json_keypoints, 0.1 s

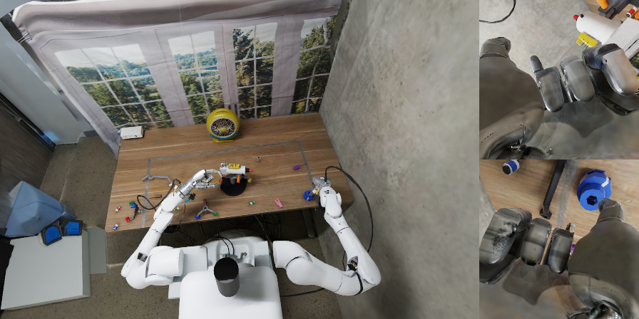R 427 -487 98, -1 -2 -100, -90 44 0, 47, tips -42 -137 240, -39 -195 240, -11 -149 138, 8 -150 135, 27 -154 126. L 427 33 289, -27 -96 -8, 96 -27 7, 34, tips -54 145 233, -53 188 233, -27 152 133, -6 155 129, 17 164 122. Camera -182 -35 1406, 55 -3 -84, -7 -100 -1
{"right": {"points": [428.0, -484.8, 217.7, 457.2, -501.8, 97.8, 397.2, -472.0, 97.7], "thumb": [-41.8, -136.9, 239.7], "index": [-39.0, -194.8, 240.2], "middle": [-11.1, -148.7, 138.0], "ring": [8.4, -149.7, 135.3], "little": [27.5, -154.4, 126.1]}, "left": {"points": [459.5, 147.9, 299.2, 453.5, 25.3, 291.2, 401.4, 40.1, 287.5], "thumb": [-54.3, 145.4, 233.4], "index": [-53.1, 187.7, 233.3], "middle": [-26.5, 151.8, 133.2], "ring": [-5.7, 155.1, 129.0], "little": [16.7, 163.7, 121.9]}}

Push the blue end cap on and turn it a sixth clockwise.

{"right": {"points": [427.3, -483.8, 211.4, 457.5, -501.3, 91.4, 395.1, -470.5, 91.4], "thumb": [-41.5, -137.5, 239.6]}, "left": {"points": [459.7, 148.0, 299.3, 455.0, 25.0, 291.3, 400.1, 40.6, 287.4], "index": [-52.8, 186.8, 233.1]}}
